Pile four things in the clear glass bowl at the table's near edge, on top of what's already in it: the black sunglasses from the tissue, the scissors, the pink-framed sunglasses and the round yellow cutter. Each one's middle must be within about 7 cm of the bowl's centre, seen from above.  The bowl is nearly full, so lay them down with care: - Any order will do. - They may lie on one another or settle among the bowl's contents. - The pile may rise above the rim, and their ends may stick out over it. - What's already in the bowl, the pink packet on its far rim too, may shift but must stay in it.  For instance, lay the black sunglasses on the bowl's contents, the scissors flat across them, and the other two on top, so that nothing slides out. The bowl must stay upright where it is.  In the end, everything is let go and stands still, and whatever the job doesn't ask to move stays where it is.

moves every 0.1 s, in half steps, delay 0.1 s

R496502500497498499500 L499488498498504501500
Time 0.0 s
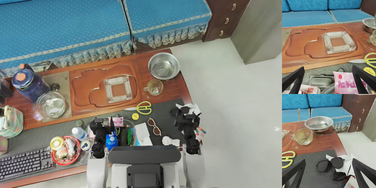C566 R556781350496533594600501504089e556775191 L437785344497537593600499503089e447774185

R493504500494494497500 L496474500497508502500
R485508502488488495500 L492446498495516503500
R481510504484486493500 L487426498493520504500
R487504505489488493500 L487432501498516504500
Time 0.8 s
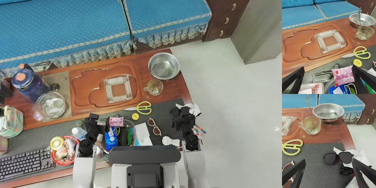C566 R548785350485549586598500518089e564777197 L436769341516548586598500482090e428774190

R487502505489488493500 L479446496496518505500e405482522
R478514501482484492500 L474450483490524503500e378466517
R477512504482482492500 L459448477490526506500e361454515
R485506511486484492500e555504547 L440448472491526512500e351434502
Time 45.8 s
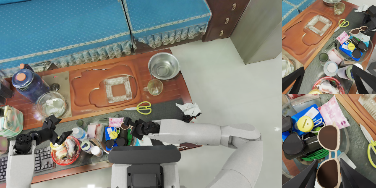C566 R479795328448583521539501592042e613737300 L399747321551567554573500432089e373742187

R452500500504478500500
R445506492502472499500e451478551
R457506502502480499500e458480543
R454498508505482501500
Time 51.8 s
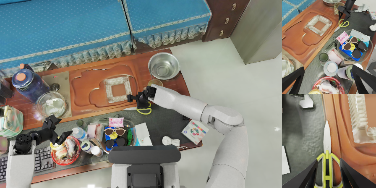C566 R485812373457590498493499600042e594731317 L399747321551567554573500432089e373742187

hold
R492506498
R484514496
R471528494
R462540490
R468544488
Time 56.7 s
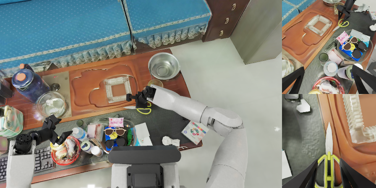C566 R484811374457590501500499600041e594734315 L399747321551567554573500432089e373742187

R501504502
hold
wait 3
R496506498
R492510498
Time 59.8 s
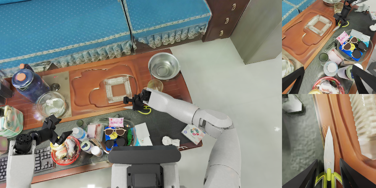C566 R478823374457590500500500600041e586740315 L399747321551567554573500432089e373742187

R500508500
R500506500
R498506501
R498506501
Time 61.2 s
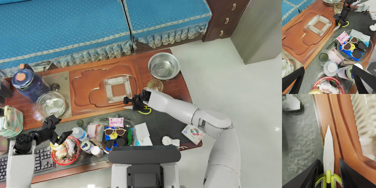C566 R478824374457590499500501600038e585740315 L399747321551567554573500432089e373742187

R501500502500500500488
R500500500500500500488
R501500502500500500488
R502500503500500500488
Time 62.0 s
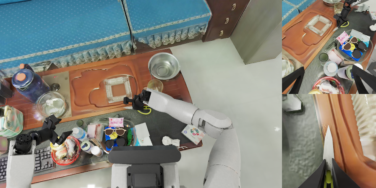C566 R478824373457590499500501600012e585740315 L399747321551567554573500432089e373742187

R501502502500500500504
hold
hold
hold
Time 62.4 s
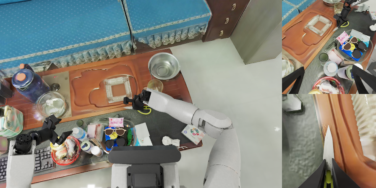C566 R478824373457590499500501600012e585740315 L399747321551567554573500432089e373742187

R501494502
R501486502
R499462498
R494440494
R489414485
R487402477503502501500
R481402463
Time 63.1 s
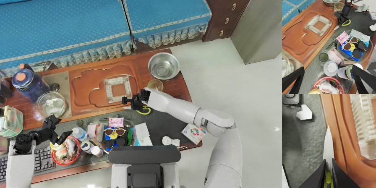C566 R476817371457590499499501600012e587738315 L399747321551567554573500432089e373742187

R477412451500498500500
R482438460
R488454475
R495474491
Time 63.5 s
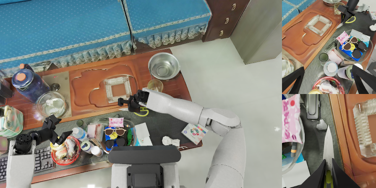C566 R472801362458591499499501600012e592734316 L399747321551567554573500432089e373742187

R499486498
R501492502e503490505
R499492503
R500492504
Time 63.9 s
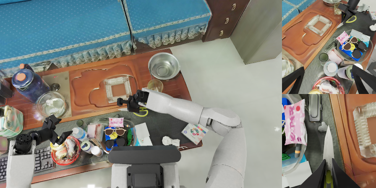C566 R472799361458591499499501600012e592733316 L399747321551567554573500432089e373742187

R498496501
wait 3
R495494491
R488490484
R474482462
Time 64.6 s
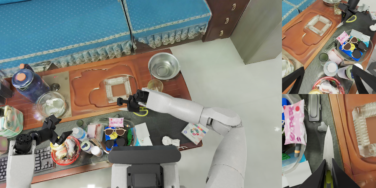C566 R472798361458591499499500600012e592733317 L399747321551567554573500432089e373742187

R461476448
R455480434e486504503
R450486429e481496511
R456486435
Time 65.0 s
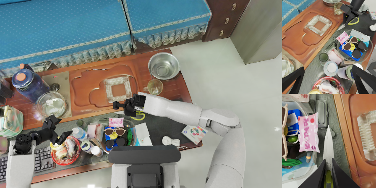C566 R466795352458591500500500600012e591734317 L399747321551567554573500432089e373742187

R457484444
R455484445e473458537
R452484445
R450488441
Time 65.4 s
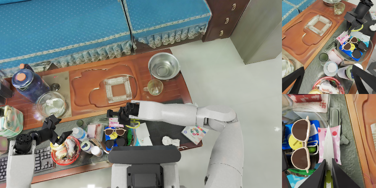C566 R459795340459591499501501600012e587729321 L399747321551567554573500432089e373742187

R449494439
R456502435e460488518
R461502444
R465502460
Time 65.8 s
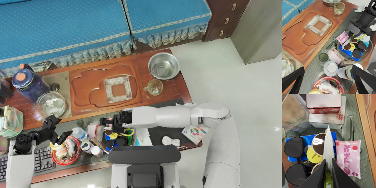C566 R450795329459591499500501600012e580728324 L399747321551567554573500432089e373742187

R471504466
R477510465e477502504
R487506477
R489504485
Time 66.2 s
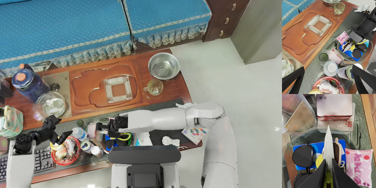C566 R446797323459591500500500600012e575729325 L399747321551567554573500432089e373742187

R487502494
R490506490e487494505
R489508485e486492508
R490508487
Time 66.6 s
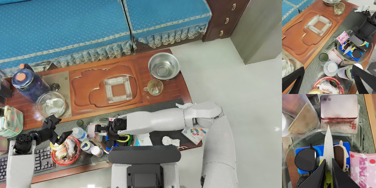C566 R444797322458591500500500600012e574729325 L399747321551567554573500432089e373742187

R491506496
R494510497
R498508497500500500520
R498504497500500500520
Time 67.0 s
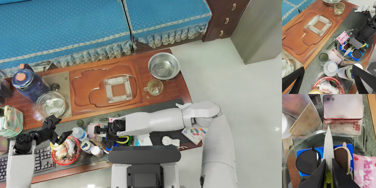C566 R443799320458591500499500600014e572728326 L399747321551567554573500432089e373742187

R499502498500500500515
hold
hold
hold
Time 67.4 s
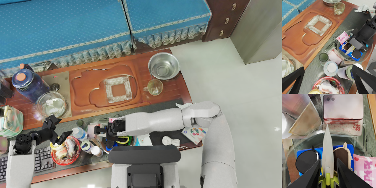C566 R443799320458591500499500600031e572729326 L399747321551567554573500432089e373742187

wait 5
R502488499500500500512
R504474500500500500512
R521442500501500506539
R532414500500500512533
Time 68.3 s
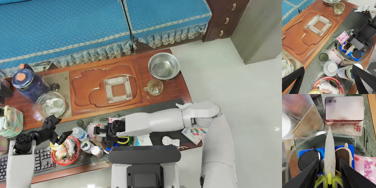C566 R443796319457590499499500600048e574728326 L399747321551567554573500432089e373742187

R555404508499502514536
R564406512500504516519e595444496
R553430504501502513510e577450497
R538450506501502509500
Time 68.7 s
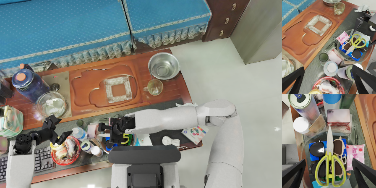C566 R452779319448586500500500600088e586722326 L399747321551567554573500432089e373742187

R519478505
R505492497
R500498496
R500498496
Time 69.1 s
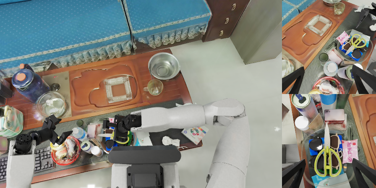C566 R456775321446584501501499600089e593718325 L399747321551567554573500432089e373742187

R500498496
R500498496
R500498496
R500498496
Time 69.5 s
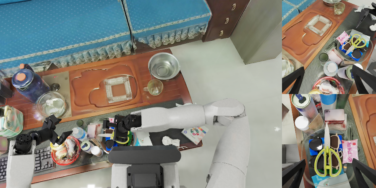C566 R456775321446584501501499600089e593718325 L399747321551567554573500432089e373742187

hold
hold
hold
hold
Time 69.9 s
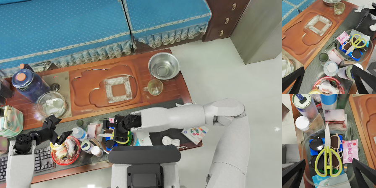C566 R456775321446584501501500600089e593718325 L399747321551567554573500432089e373742187

hold
hold
hold
hold
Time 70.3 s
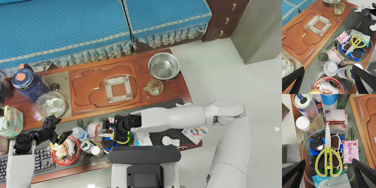C566 R456775320446584501501500600089e593718325 L399747321551567554573500432089e373742187

done
